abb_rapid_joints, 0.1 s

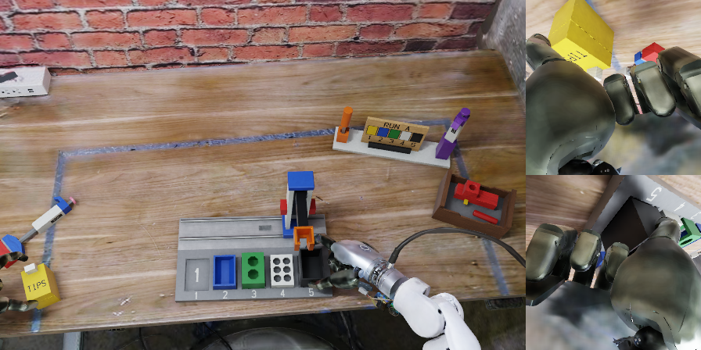R joints -84 -21 4 -119 -35 7 33, 403 -114 50, 3 71 -70, -100 6 1, 68, tips -8 -123 249, -7 -207 250, 12 -136 156, 36 -137 149, 50 -146 133. L joints 99 61 -25 -77 7 -33 -9, 409 511 69, 17 -47 -87, 94 34 0, 94, tips -54 120 230, -54 229 225, -16 150 130, 6 152 125, 21 164 111. Camera 27 31 1134, 50 -4 -87, -8 -100 0
T_ROB_R: MoveAbsJ [-84.2,-20.8,4.0,-119.5,-34.9,7.0,33.4], vmax, fine, tool0;
T_ROB_R: g_MoveTo 68.3;
T_ROB_R: Set_thumb [-8.1,-122.8,248.8];
T_ROB_R: Set_index [-7.3,-207.2,250.0];
T_ROB_R: Set_middle [12.1,-136.1,155.8];
T_ROB_R: Set_ring [36.1,-137.0,149.4];
T_ROB_R: Set_little [50.0,-145.8,132.9];
T_ROB_L: MoveAbsJ [98.8,60.7,-24.7,-77.3,6.7,-33.2,-8.8], vmax, fine, tool0;
T_ROB_L: g_MoveTo 93.9;
T_ROB_L: Set_thumb [-53.6,119.7,229.9];
T_ROB_L: Set_index [-53.9,228.6,225.4];
T_ROB_L: Set_middle [-15.9,150.0,130.4];
T_ROB_L: Set_ring [5.8,152.1,124.8];
T_ROB_L: Set_little [20.8,163.7,111.4];

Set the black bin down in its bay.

T_ROB_R: MoveAbsJ [-84.1,-20.8,3.8,-118.5,-35.0,7.5,32.9], vmax, fine, tool0;
T_ROB_R: g_MoveTo 55.0;
T_ROB_R: Set_index [-7.5,-207.6,250.0];
T_ROB_L: g_MoveTo 95.5;
T_ROB_L: Set_thumb [-53.6,120.0,230.0];
T_ROB_L: Set_index [-53.7,228.1,225.5];
T_ROB_L: Set_little [20.8,163.8,111.3];
